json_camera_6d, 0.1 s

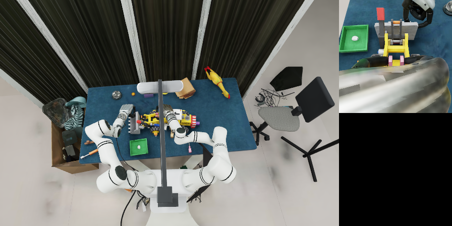R -84 14 1340, -71 37 60, -8 -89 45, 24, tips -6 92 120, -20 114 148, -18 82 83, -33 77 73, -53 77 67. L -253 13 1463, 47 38 80, -8 -88 47, 4, tips -6 99 127, 14 105 154, 19 77 104, 39 77 99, 54 76 80. Camera 1356, 0 -45 -89
{"right": {"position": [-0.084, 0.014, 1.340], "rotation": [-0.697, -0.276, -0.662, -0.079, -0.888, 0.453], "gripper": 0.024, "thumb": [-0.006, 0.092, 0.120], "index": [-0.020, 0.114, 0.148], "middle": [-0.018, 0.082, 0.083], "ring": [-0.033, 0.077, 0.073], "little": [-0.053, 0.077, 0.067]}, "left": {"position": [-0.253, 0.013, 1.463], "rotation": [-0.882, 0.277, 0.381, -0.076, -0.882, 0.465], "gripper": 0.004, "thumb": [-0.006, 0.099, 0.127], "index": [0.014, 0.105, 0.154], "middle": [0.019, 0.077, 0.104], "ring": [0.039, 0.077, 0.099], "little": [0.054, 0.076, 0.080]}}

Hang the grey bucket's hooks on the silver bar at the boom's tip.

{"right": {"position": [-0.084, 0.014, 1.340], "rotation": [-0.696, -0.275, -0.663, -0.080, -0.888, 0.453], "gripper": 0.000, "thumb": [-0.006, 0.092, 0.120], "index": [-0.020, 0.114, 0.148], "middle": [-0.018, 0.082, 0.083], "ring": [-0.033, 0.077, 0.073], "little": [-0.053, 0.077, 0.067]}, "left": {"position": [-0.255, 0.017, 1.466], "rotation": [-0.847, 0.306, 0.435, -0.074, -0.878, 0.472], "gripper": 0.000, "thumb": [-0.006, 0.099, 0.127], "index": [0.014, 0.104, 0.154], "middle": [0.019, 0.077, 0.104], "ring": [0.039, 0.077, 0.099], "little": [0.054, 0.076, 0.080]}}
